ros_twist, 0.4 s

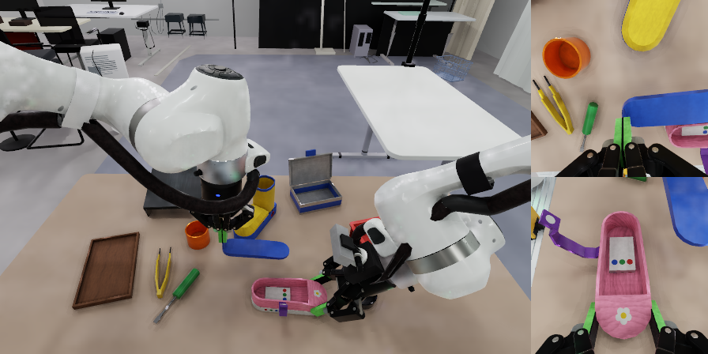R 314 -99 23, 4 72 -70, 100 -5 1, 59. L 402 98 116, 0 6 -100, -5 -100 -6, 3. Camera -19 15 599, 79 -1 -61, -1 -100 1

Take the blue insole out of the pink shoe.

right_twist: {linear: {x: 0.000, y: 0.000, z: 0.000}, angular: {x: 0.00, y: 0.00, z: 0.00}}
right_gripper: {position: 0.019}
left_twist: {linear: {x: -0.031, y: 0.092, z: -0.147}, angular: {x: -0.12, y: 0.01, z: 0.01}}
left_gripper: {position: 0.000}
